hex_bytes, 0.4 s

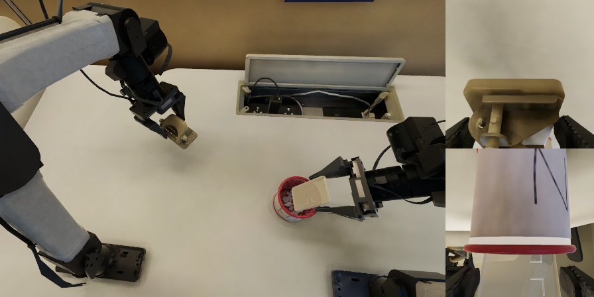R 178 451 108, -83 56 0, 0 0 -100, 54. L -150 451 283, 26 94 -23, 63 2 77, 51. Camera 566, -5 90 43, 100 5 0

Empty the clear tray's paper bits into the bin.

7FF8017FE7FC80D7F8D45800800800800800800DFA
